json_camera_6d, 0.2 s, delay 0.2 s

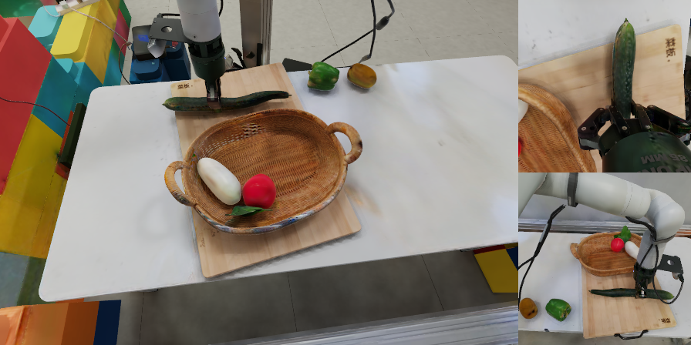R -115 -192 669, -1 45 89, -8 -89 45, 33. Camera 555, 1 -45 -89
{"arm": {"position": [-0.115, -0.192, 0.669], "rotation": [-0.997, 0.069, -0.043, -0.081, -0.891, 0.447], "gripper": 0.033}}

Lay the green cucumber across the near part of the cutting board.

{"arm": {"position": [-0.115, -0.192, 0.670], "rotation": [-0.997, 0.069, -0.043, -0.081, -0.891, 0.447], "gripper": 0.057}}
